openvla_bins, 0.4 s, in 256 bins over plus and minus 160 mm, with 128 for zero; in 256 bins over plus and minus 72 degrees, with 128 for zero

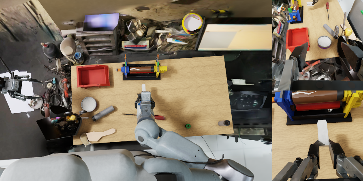R 38 13 1242, -1 -51 86, 100 -1 0, 18. L -404 0 1065, 82 15 56, -7 98 -16, 61. Camera 1460, 0 -16 -99

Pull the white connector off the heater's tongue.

211 134 135 125 127 128 0 128 128 128 128 128 128 150
